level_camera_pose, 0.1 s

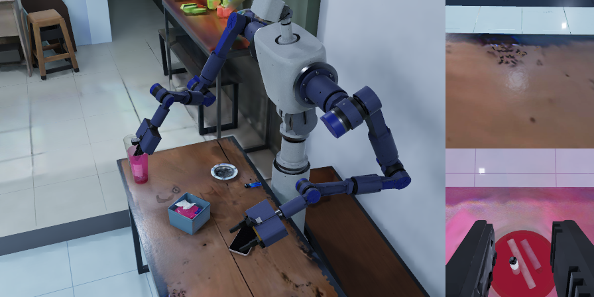R -363 1173 1656, -51 84 -18, -34 -1 94, 19. L 51 1134 1135, -87 38 -31, -34 0 94, 82. Camera 1305, 0 56 83, 100 0 0
R409793664449584482466499594019 L513784534413538469466500594082

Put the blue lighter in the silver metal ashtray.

R409791664449584482466499594020
